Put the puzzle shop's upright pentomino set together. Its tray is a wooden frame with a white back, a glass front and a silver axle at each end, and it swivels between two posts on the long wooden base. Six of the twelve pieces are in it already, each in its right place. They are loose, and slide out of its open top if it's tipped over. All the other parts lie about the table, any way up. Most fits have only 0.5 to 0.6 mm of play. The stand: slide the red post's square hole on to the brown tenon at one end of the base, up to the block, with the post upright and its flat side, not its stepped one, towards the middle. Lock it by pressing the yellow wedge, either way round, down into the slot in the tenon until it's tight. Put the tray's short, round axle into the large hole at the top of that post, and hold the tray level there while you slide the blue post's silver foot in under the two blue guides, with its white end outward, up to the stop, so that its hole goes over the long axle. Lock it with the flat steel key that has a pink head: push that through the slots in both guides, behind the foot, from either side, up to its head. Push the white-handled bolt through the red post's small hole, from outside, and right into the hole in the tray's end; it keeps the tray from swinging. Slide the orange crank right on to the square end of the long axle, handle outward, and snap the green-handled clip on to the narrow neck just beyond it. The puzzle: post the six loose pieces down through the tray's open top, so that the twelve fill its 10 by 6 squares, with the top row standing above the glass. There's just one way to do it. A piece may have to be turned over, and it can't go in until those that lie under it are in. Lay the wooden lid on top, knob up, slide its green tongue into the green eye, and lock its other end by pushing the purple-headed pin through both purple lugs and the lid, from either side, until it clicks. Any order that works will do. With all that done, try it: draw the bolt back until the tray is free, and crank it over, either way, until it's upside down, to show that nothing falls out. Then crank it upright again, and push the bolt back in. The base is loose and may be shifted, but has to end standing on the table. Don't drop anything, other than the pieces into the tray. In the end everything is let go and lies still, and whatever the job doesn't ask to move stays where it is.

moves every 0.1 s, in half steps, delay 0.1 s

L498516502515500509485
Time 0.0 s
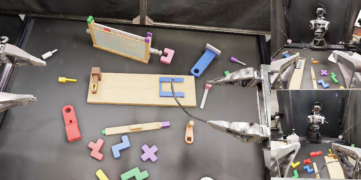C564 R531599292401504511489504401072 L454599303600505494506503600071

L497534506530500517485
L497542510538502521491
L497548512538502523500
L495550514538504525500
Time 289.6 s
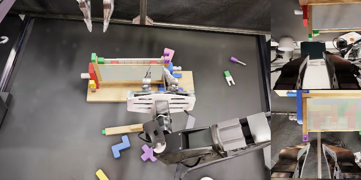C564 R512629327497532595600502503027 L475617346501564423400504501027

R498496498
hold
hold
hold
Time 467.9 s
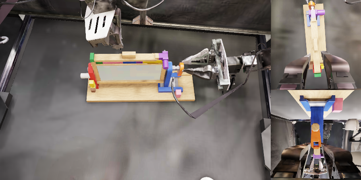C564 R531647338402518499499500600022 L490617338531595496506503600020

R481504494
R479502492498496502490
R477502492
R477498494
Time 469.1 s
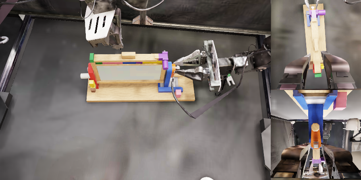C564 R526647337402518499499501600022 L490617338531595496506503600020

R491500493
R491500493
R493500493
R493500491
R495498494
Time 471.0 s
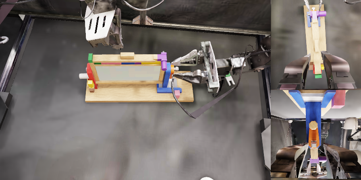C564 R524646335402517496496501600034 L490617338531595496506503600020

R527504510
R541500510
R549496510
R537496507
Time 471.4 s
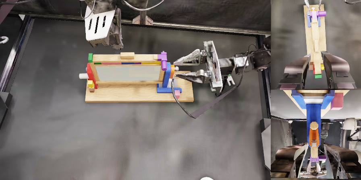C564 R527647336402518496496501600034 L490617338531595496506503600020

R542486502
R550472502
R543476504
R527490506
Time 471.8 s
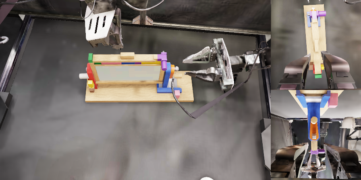C564 R534643337402517496496501600034 L490617338531595496506503600020

R512500501
R508502501
R506500503
R504500504
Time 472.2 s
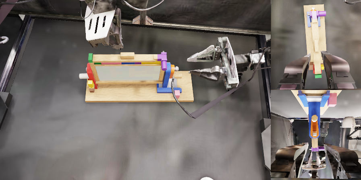C564 R535643336402518496496501600034 L490617338531595496506503600020

hold
hold
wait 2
R489484491512488501500
R476470482524478502500
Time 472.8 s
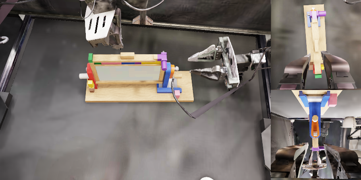C564 R535642336402518496496501600034 L490617338531595496506503600020

R466456479534470503500
R457452472537464505500
R466456477538464503500
R472458482540466502500
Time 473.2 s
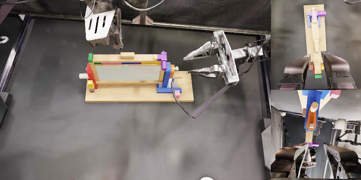C564 R531636333403519484481485597034 L490617338531595496506503600020

R483466489542468500500
R489470493542468498500
R498476498542468494500
R502478502544468494500
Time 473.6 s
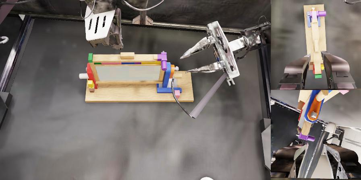C564 R529632330409526469461463584034 L490617338531595496506503600020

R506480505543470492500
R511484509543472492500
R515486511543472490500
R515488513543472490500
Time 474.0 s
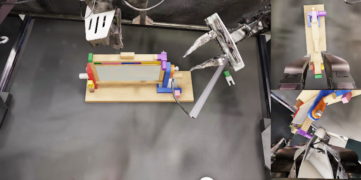C564 R531630331416538462447451569034 L490617338531595496506503600020

R518490517545472488500
R520490518545472488500
R522492518543472486500
R522490518543470484500
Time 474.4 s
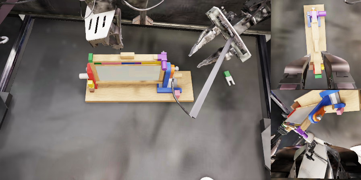C564 R537630333427556460432442545034 L490617338531595496506503600020

R522492520541470484500
R522492520541470484500
R524496522541470482500
R526498522540470480500
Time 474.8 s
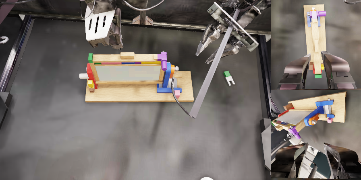C564 R542631335441572463419445520034 L490617338531595496506503600020

R526500526538470479500
R529502528536470477500
R533508531534470475500
R535512531532470473500
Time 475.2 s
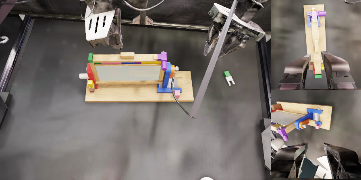C564 R548633338457584468411454500034 L490617338531595496506503600020

R539524537527470469500
R546534540523470468500
R546548542513478469500
R542556543506484471500
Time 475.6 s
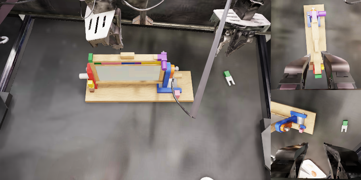C564 R558639343481595474405476479034 L490617338531595496506503600020

R540560541500488472500
R540562541498490476500
R540562543496494478500
R540560541494496480500
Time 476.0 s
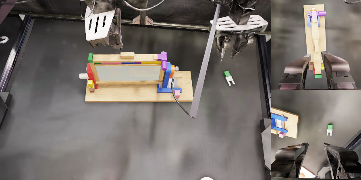C564 R565649346497595470404489475034 L490617338531595496506503600020

R527546534495496486500
R516540523495494488500
R511538515493496491500
R507534509493496493500
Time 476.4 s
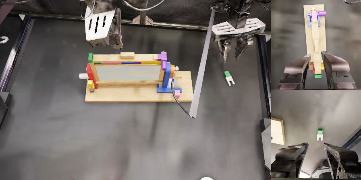C564 R571659350507593464403497474034 L490617338531595496506503600020

R507530509495496494500
R503524512498496496500
R501520512
R503516512500498498500
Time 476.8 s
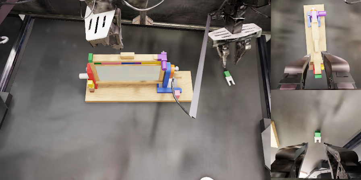C564 R573663349511591460404499473034 L490617338531595496506503600020

R501516512500498498500
R501516510498498498500
R501514512
R499510512
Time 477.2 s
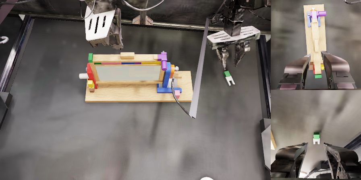C564 R573666348512590458404500473034 L490617338531595496506503600020

R497504514
R497502510
R495500512
R495500512
R495500512
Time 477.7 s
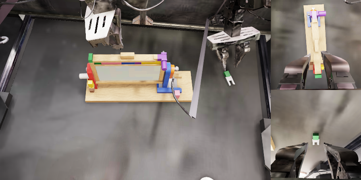C564 R574666349512590458404500473034 L490617338531595496506503600020

R497500510
R499500506
R498500504
hold
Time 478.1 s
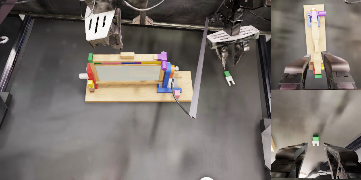C564 R574666350512590459404500472034 L490617338531595496506503600020

hold
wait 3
R502512496
R501520490
R505526486
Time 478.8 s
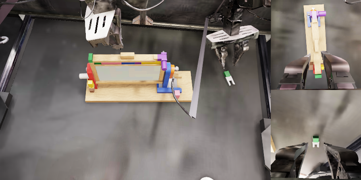C564 R573667351512591460404500472034 L490617338531595496506503600020

R507518483
R505516484
R504518482
R506520481
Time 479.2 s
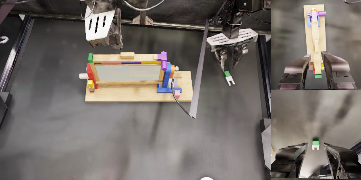C564 R574670350512591460404500472034 L490617338531595496506503600020

R504518482
R504518480
R505514484
R503510486
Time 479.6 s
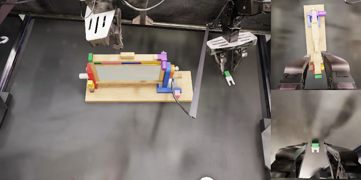C564 R574673349511591460404500473034 L490617338531595496506503600020

R501506488
R503506486
R501504488
R501502490
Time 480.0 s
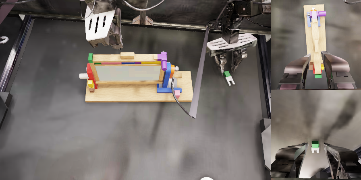C564 R574673348512591460404500473034 L490617338531595496506503600020

R499502492
R499502494
hold
hold
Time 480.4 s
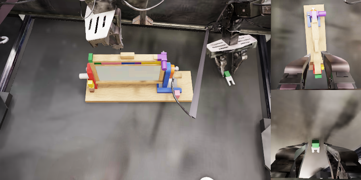C564 R574674347512590459404500472034 L490617338531595496506503600020

hold
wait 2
R500498502500500498466
R500498500500500498466
R500500500500500498480
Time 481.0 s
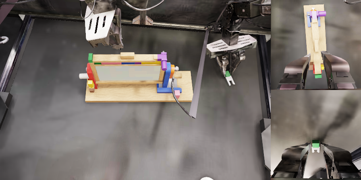C564 R574674347512590459404500472018 L490617338531595496506503600020

R500500502500500500486
R500498504500500500486
R500500504500500500486
hold
R498500504
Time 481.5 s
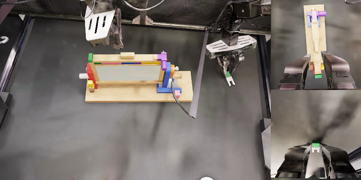C564 R574674346513590458404501472015 L490617338531595496506503600020

R500500504
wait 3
R500476500
R500450502
R500428500
R500418504
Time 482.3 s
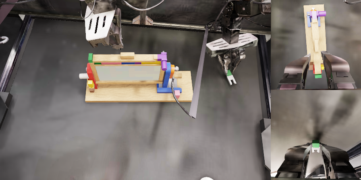C564 R575669346513589457404501471015 L490617338531595496506503600020

R498442504
R500470502
R500486502
R500488502
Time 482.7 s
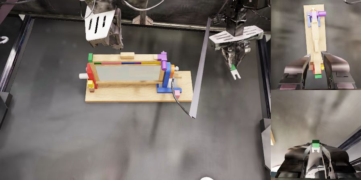C564 R575663346513590458404500471015 L490617338531595496506503600020

R498488504
R498488504
R498492502
R498496502
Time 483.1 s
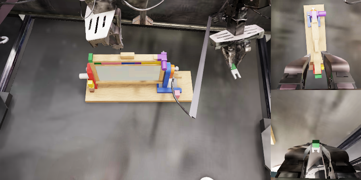C564 R575662347513590458404500471015 L490617338531595496506503600020

hold
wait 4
R488492497509492511490
R477484494516482523490
R467480487521474530490
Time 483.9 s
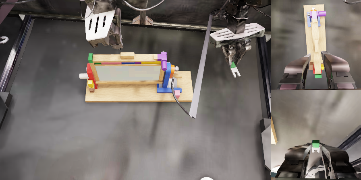C564 R573660348510592462405498470015 L490617338531595496506503600020

R462480483521472530490
R460480479521472530490
R458480480523472530490
R456480480523472530490
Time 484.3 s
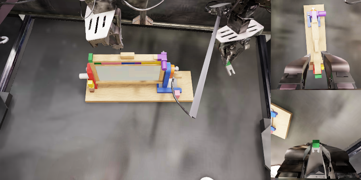C564 R567655347497597477413486454015 L490617338531595496506503600020

R456480480521472532490
R456482482521472532490
R454480482521472530490
R454480480521472530490
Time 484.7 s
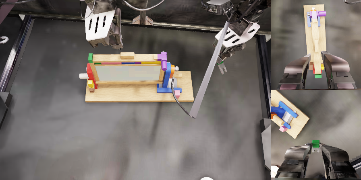C564 R558649345478597491427478435015 L490617338531595496506503600020

R452480478521472530490
R454482480521472530490
R454482482519474530490
R454480482519474532490
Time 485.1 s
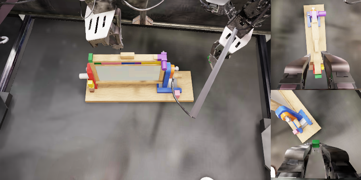C564 R550643343461592500445477420015 L490617338531595496506503600020

R454482482519474532490
R452480482521474530490
R452482482519476530490
R452482480519474530490
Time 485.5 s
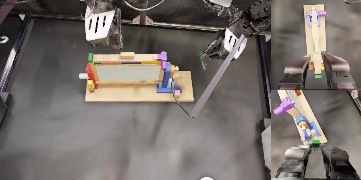C564 R543638341445584504462480410015 L490617338531595496506503600020

R454484480519474530490
R456482482517476531490
R456484482517476531490
R458484484515476533490
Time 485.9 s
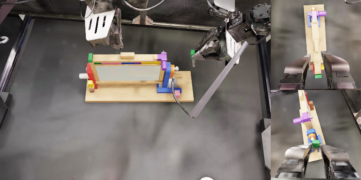C564 R536633339429571505482489402015 L490617338531595496506503600020

R461484485515478533490
R471500488508484523490
R481520492501490514490
R490532495499494510490
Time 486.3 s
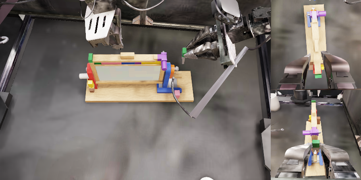C564 R529628337417556502499501400015 L490617338531595496506503600020

R492536497499494508490
R494534497497496506490
R496528496494498503490
R500524496492500501490
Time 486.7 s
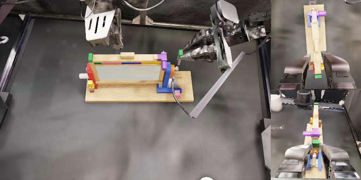C564 R527630337414551500503505400015 L490617338531595496506503600020

R502524496492502499490
R504522496494502499490
R504524496492502497490
R504522498494502497490
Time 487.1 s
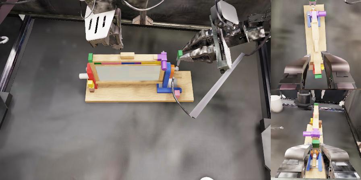C564 R527630337414551500502504400015 L490617338531595496506503600020

R502518498494502499490
R502512498
R500506498
hold
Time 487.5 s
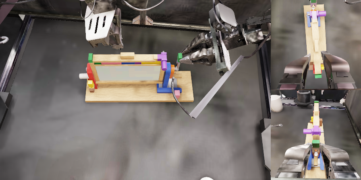C564 R527632336414551499501501400015 L490617338531595496506503600020

hold
hold
R498506500
R496512500
R496516500
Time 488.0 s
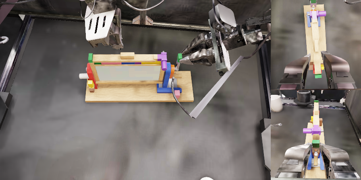C564 R527633337414551499501501400015 L490617338531595496506503600020

R496516500500502502490
R498510498
R498504500
hold
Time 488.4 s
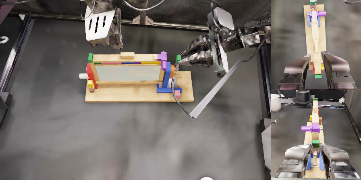C564 R527635337414550500500501400015 L490617338531595496506503600020

hold
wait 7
R500504496
R498506496
R498508498
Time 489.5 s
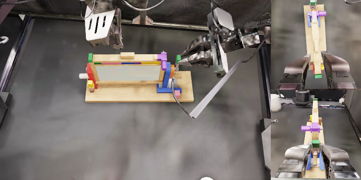C564 R527636337414550500500501400015 L490617338531595496506503600020

R498510498
R500512500
R500518500
R502518500
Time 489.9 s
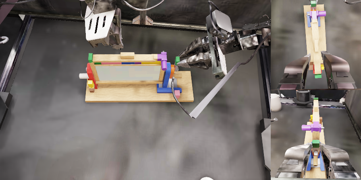C564 R526637337413550500501501400015 L490617338531595496506503600020

R502516502
R502520502
R502518504
R504514502
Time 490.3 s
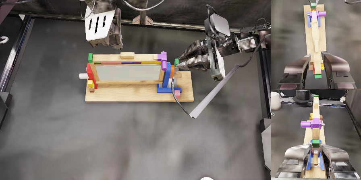C564 R526640337414550500501501400015 L490617338531595496506503600020

R504516500498500498490
R506514501
R506512501
R506512499
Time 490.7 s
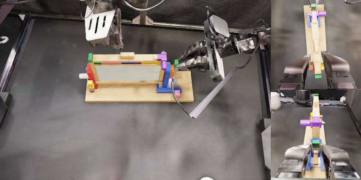C564 R526641337413550500501501400015 L490617338531595496506503600020

R506512501
R506512501
R506512499
R506512501
R506512499
R506512501
R502506500500500498514
R502502500500500500511
R502502500500500500509
hold
